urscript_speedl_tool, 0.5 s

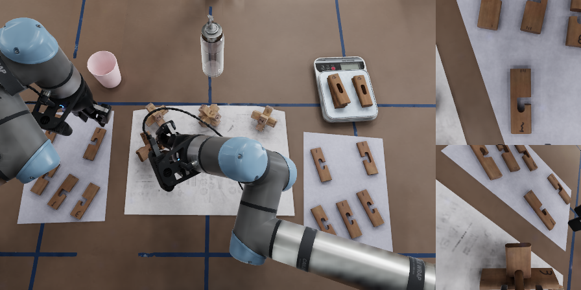R -136 749 268, -61 72 33, -31 -60 73, 32. L -305 743 338, 0 100 0, -96 0 29, 46. Camera 809, 1 94 34, 100 -1 0

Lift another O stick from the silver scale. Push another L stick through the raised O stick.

speedl(in_tool([-0.014, 0.020, -0.121, 0.05, -0.04, 0.14]), a=5) # right
rq_move(160) # right
speedl(in_tool([0.000, 0.000, 0.000, 0.00, 0.00, 0.00]), a=5) # left
rq_move(120) # left
